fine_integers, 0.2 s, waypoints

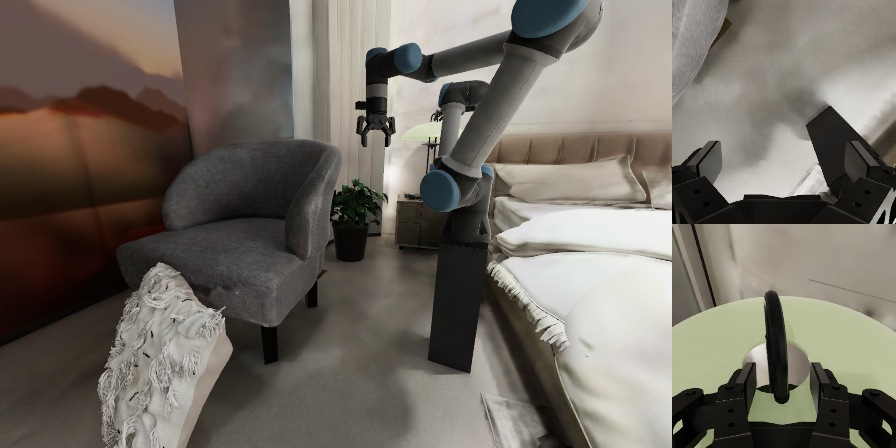R 301 -1000 922, 61 -61 -50, -71 -70 0, 39. L 322 249 699, -3 -1 -100, -65 -76 2, 85. Camera -26 1219 664, 45 -86 -24, -88 -47 0
30123,-100028,92185,22454,-9378,12978,3920,32207,24900,69939,29330,-10815,-412,8495

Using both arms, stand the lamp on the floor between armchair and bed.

30526,-100137,92014,22452,-9344,12981,3918,32204,24901,69934,29330,-10815,-414,8494
